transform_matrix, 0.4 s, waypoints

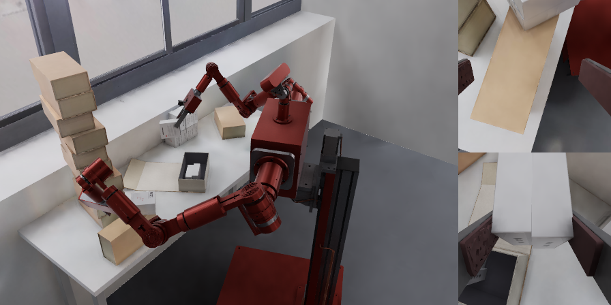R 592 -330 199, 48 42 -77, 39 -89 -23, 52. L 564 321 189, -4 -49 -87, -100 10 0, 94. Base. Head -12 41. Camera -121 1393 1293, 21 -80 -56, -97 -26 0
right matrix: 0.783 0.391 0.484 0.592 0.188 -0.890 0.415 -0.330 0.593 -0.234 -0.771 0.199; gripper: 0.052
left matrix: -0.085 -0.995 -0.044 0.564 -0.864 0.095 -0.494 0.321 0.496 -0.004 -0.868 0.189; gripper: 0.094
base: 0.000 0.000 0.000
head: -0.210 0.720

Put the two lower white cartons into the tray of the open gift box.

right matrix: 0.935 0.153 0.319 0.563 -0.042 -0.848 0.528 -0.289 0.351 -0.508 -0.787 0.189; gripper: 0.011
left matrix: -0.086 -0.995 -0.044 0.564 -0.864 0.096 -0.495 0.321 0.497 -0.005 -0.868 0.189
